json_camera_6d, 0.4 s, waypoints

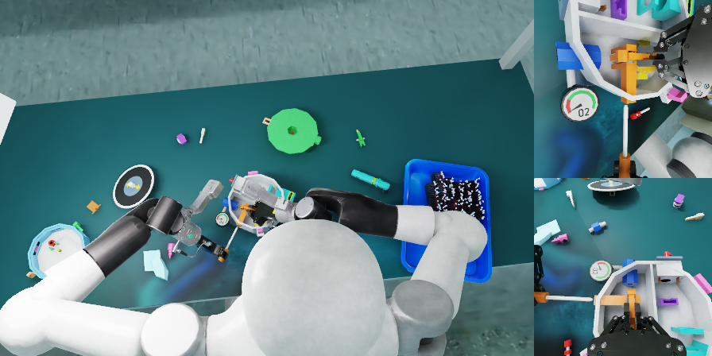R -46 94 1195, -64 0 76, 38 -86 33, 7. L -131 220 1157, 47 50 73, 78 15 -60, 14. Camera 1260, -1 -36 -93
{"right": {"position": [-0.046, 0.094, 1.195], "rotation": [-0.662, -0.504, -0.555, 0.384, -0.864, 0.326], "gripper": 0.007}, "left": {"position": [-0.131, 0.220, 1.157], "rotation": [0.408, -0.855, 0.321, 0.783, 0.147, -0.604], "gripper": 0.014}}

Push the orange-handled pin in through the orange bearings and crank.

{"right": {"position": [-0.040, 0.097, 1.197], "rotation": [-0.662, -0.505, -0.553, 0.383, -0.863, 0.329], "gripper": 0.000}, "left": {"position": [-0.131, 0.220, 1.157], "rotation": [0.408, -0.855, 0.320, 0.783, 0.148, -0.604], "gripper": 0.000}}
